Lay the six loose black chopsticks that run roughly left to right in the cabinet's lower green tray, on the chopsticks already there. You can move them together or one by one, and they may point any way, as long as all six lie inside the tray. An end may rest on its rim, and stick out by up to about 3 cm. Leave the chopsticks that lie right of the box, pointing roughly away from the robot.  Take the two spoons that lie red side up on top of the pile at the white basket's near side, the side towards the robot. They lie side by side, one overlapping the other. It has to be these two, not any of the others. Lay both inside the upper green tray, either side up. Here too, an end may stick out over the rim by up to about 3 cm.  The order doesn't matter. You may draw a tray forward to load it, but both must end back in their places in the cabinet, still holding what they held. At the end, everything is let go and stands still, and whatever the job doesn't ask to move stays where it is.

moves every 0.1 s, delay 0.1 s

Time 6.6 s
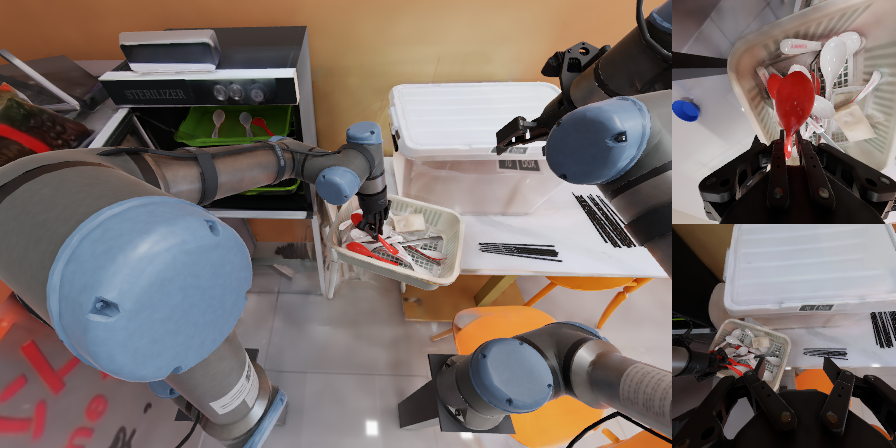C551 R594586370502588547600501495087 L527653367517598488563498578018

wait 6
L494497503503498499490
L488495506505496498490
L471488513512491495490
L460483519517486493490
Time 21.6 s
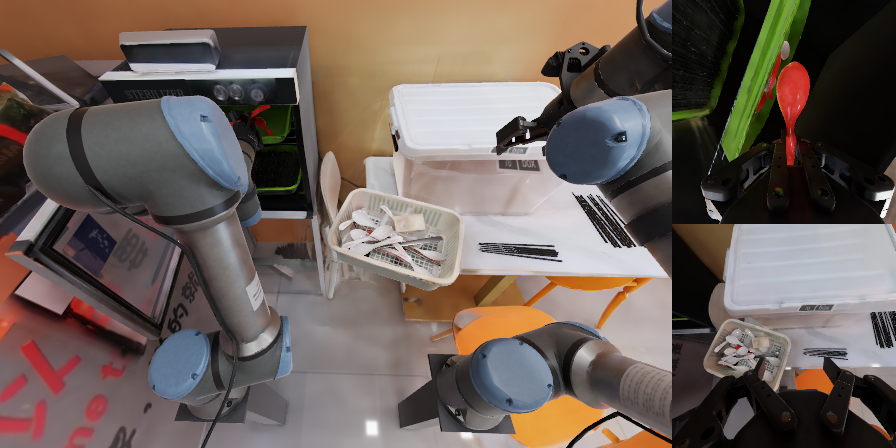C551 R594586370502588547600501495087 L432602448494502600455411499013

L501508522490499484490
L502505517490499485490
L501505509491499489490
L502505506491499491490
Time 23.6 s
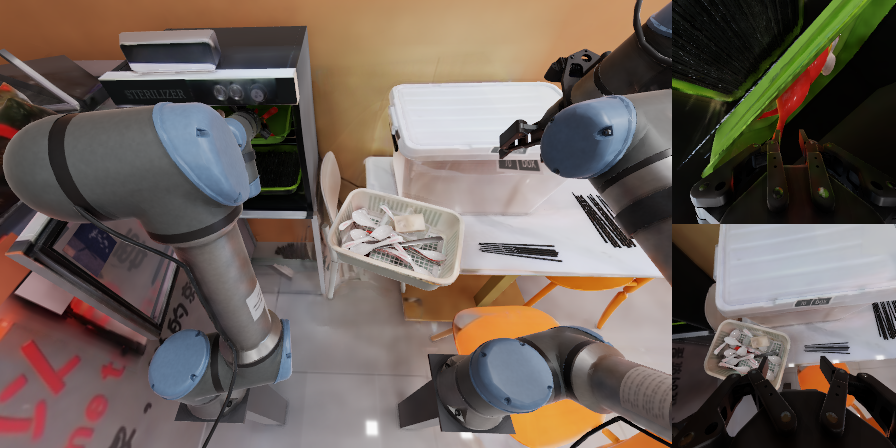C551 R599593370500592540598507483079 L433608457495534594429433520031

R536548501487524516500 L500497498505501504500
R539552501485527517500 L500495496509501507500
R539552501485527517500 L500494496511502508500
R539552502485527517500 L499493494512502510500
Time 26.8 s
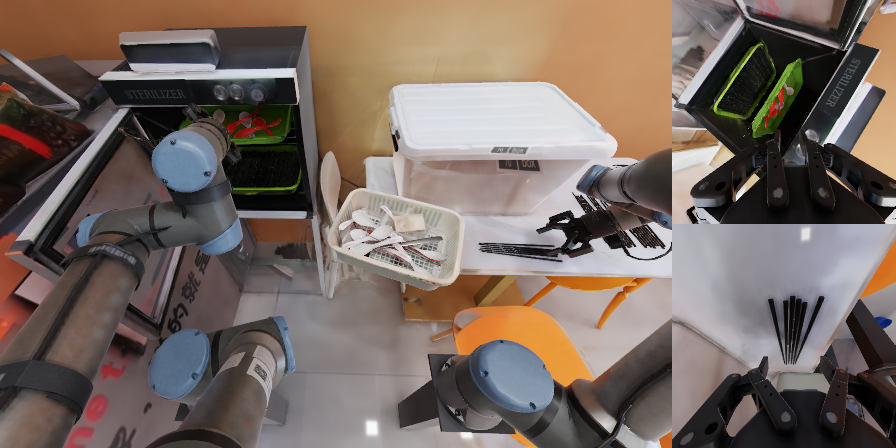C551 R659679375431572509488500401079 L429582394477537590447418520031

R502521499
R501516500
R501508500
R500504500
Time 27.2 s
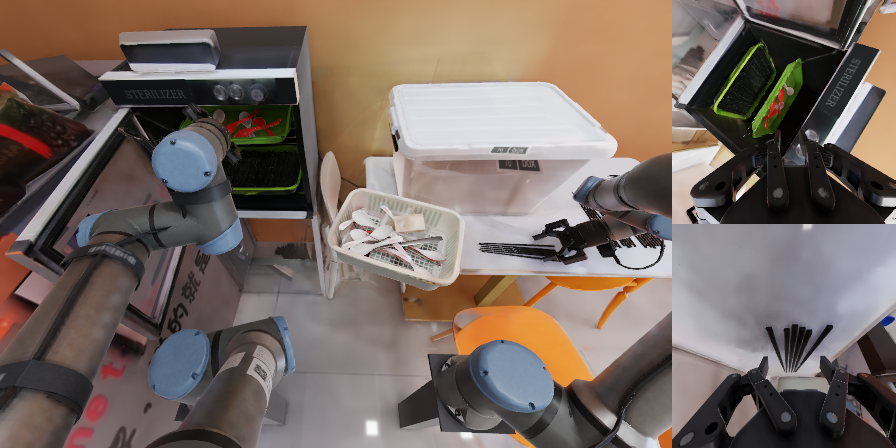C551 R659685375430571509488500401079 L429582394477537590447418520031

R500502499
R500502499
R500502499
hold
hold
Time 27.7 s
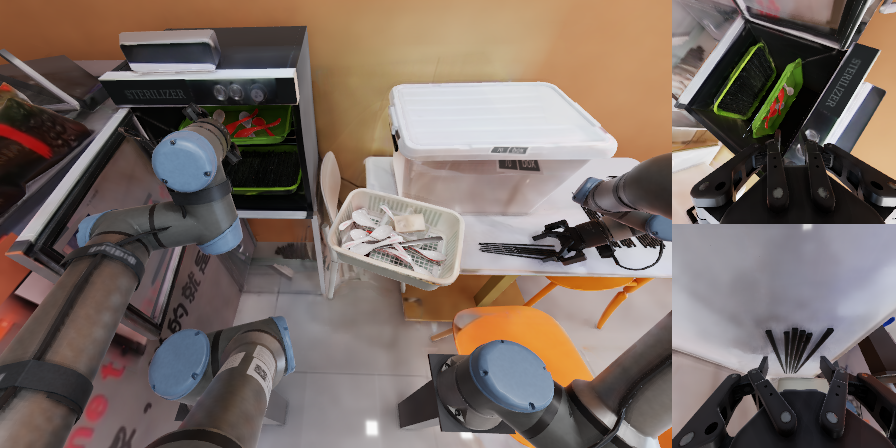C551 R659685374430570509488500401079 L429582394477537590447418520031

hold
hold
R500501500499500500460
R500501500500500500460
R500501500500500500460
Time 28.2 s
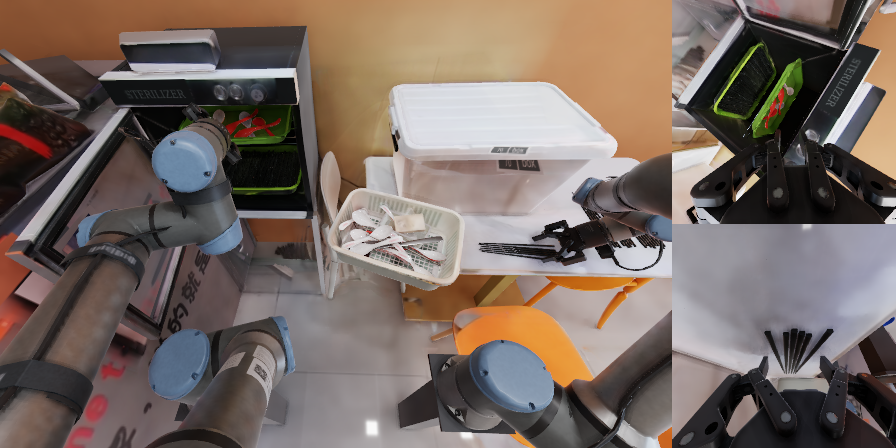C551 R660686374429570508488499401063 L429582394477537590447418520031

R500500501500500500460
R500500500500500500460
R500500500500500499461
R499494500500500500464
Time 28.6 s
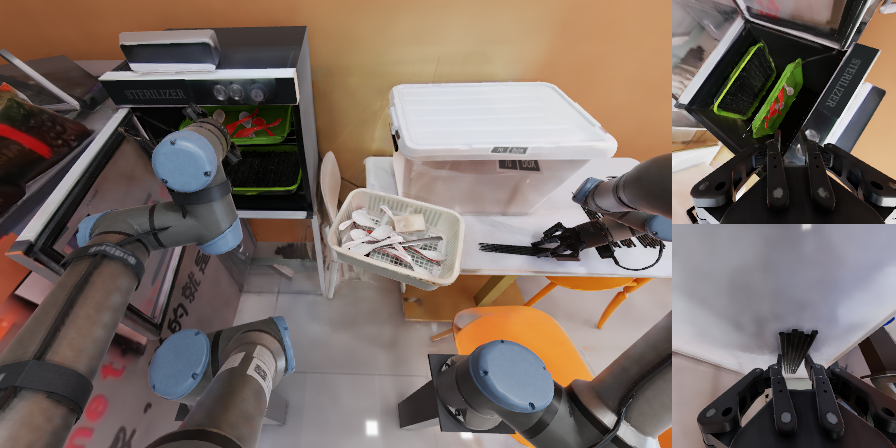C551 R660686374429570509488500401036 L429582394477537590447418520031

R499487499500500500464
R495469494500500500464
R492455488
R488451483
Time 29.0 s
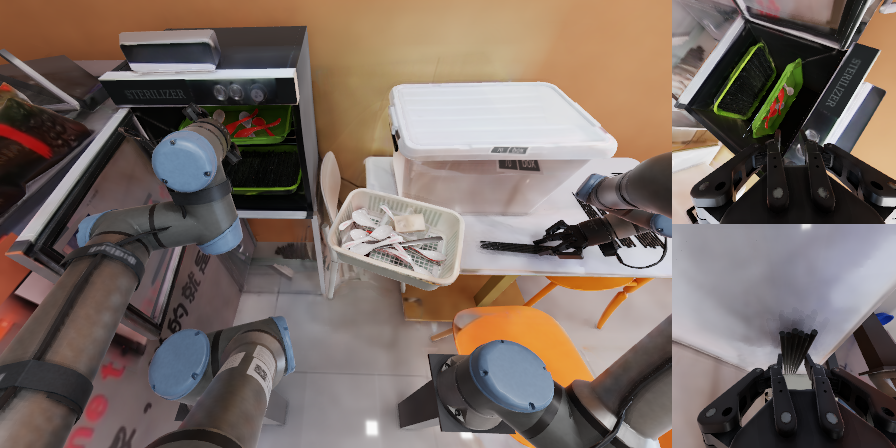C551 R658677372430571508488500401036 L429582394477537590447418520031

R488455483
R491468487
R494478491
R498491496
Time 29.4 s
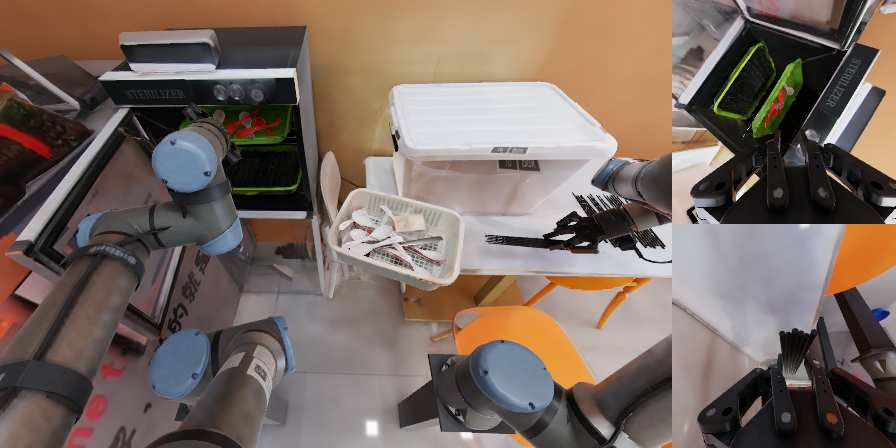C551 R654665368430571509488500401036 L429582394477537590447418520031

R499495498
hold
hold
R494496501
R487492502500502501490
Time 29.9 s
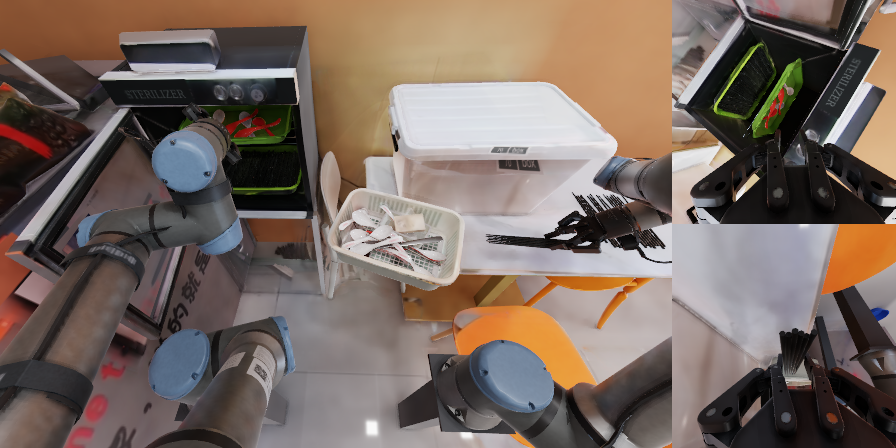C551 R654664367430571508488500401035 L429582394477537590447418520031

R468484505500504502490
R454478507500506503490
R438472509501507504490
R432471509501509504490
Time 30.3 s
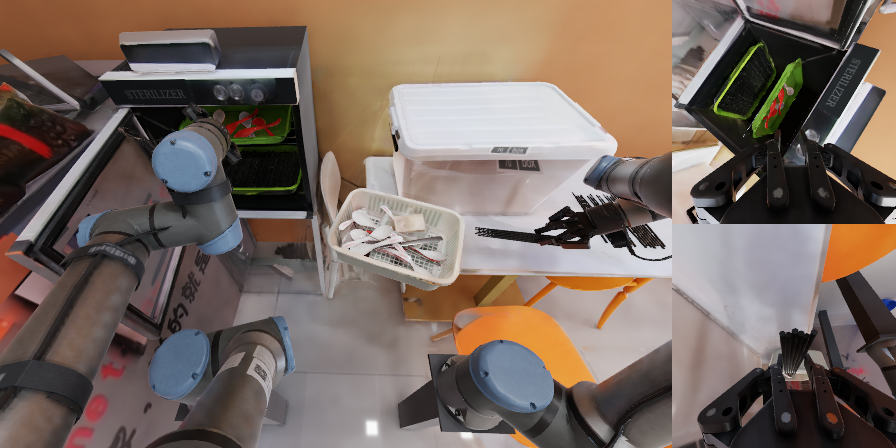C551 R639657369428568513482499402035 L429582394477537590447418520031

R427471510501509504490
R426472510500508503490
R426474510500506502490
R425475509500506502490
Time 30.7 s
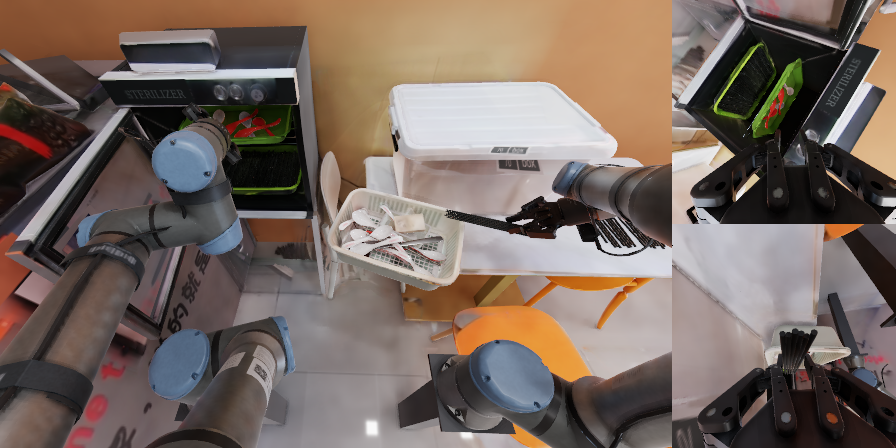C551 R613647373427565521472499404035 L429582394477537590447418520031

R424479509500505501490
R423481509500505501490
R423487509499503499490
R422490509499502498490
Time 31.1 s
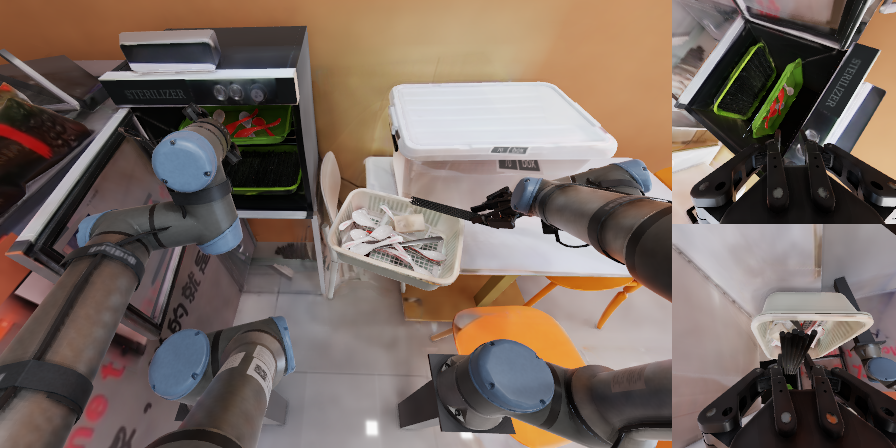C551 R585640376428565525466498406035 L429582394477537590447418520031

R422496509499501497490
R422499508499500496490
R422502508498500496490
R422502509499501496490
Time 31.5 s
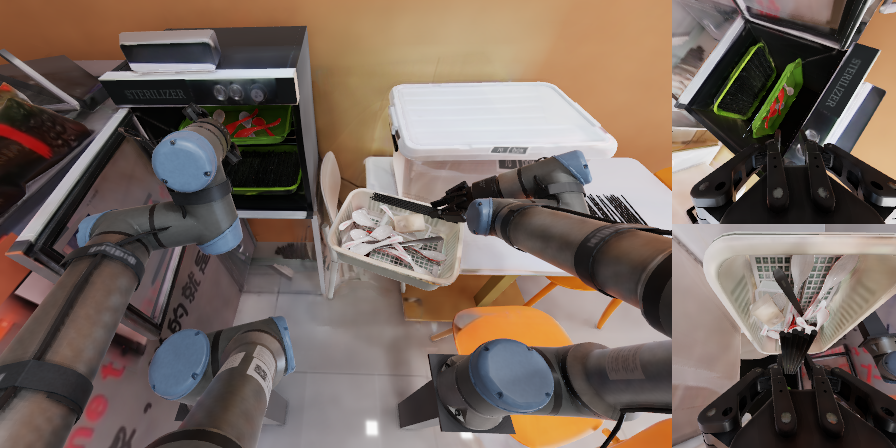C551 R557639379431569524466499406035 L429582394477537590447418520031

R422503511499503497490
R422505512500504498490
R422506513500505499490
R422506513501506499490
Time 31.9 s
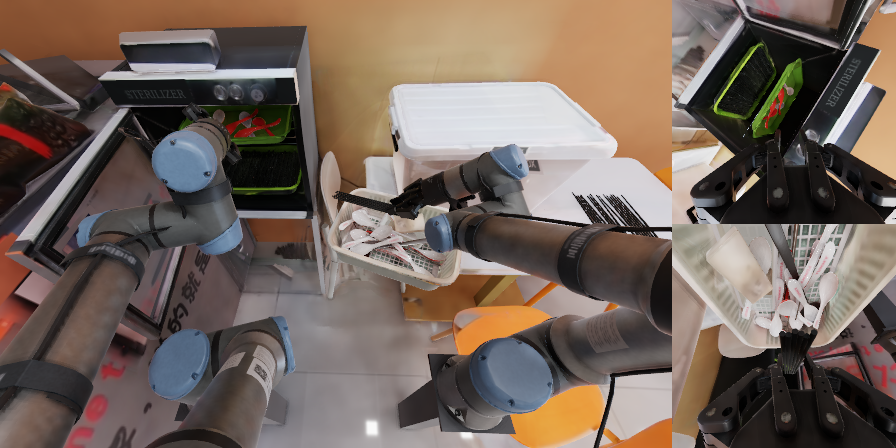C551 R528641383435571527461500408035 L429582394477537590447418520031

R423506515501509500490
R423505517502510501490
R424506520503512501490
R424506522503513501490
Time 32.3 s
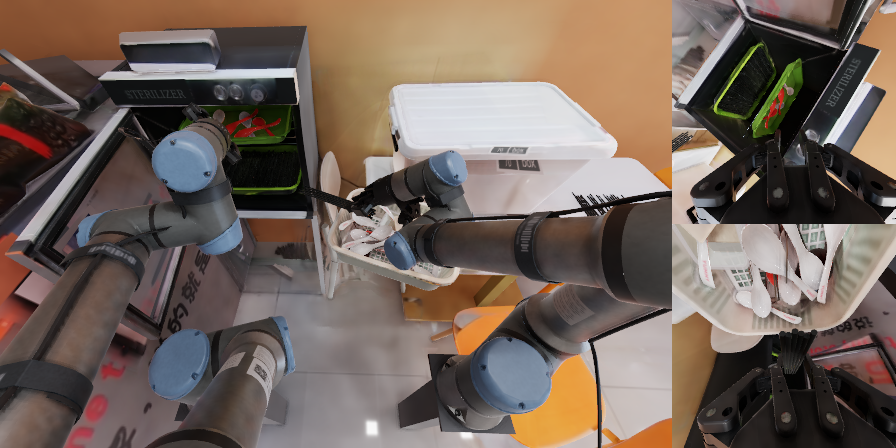C551 R501643389438570536451501413035 L429582394477537590447418520031

R425507526504515501490
R426507528504516501490
R428508532505517500490
R430508535506519500490
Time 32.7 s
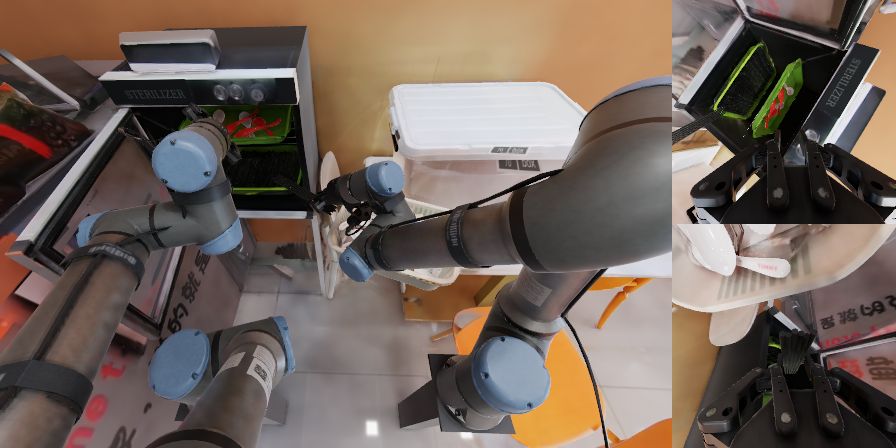C551 R474645399447567551434505425035 L429582394477537590447418520031

R433508539506520501490
R435508541507521501490
R440508542505519502490
R444509541504517503490
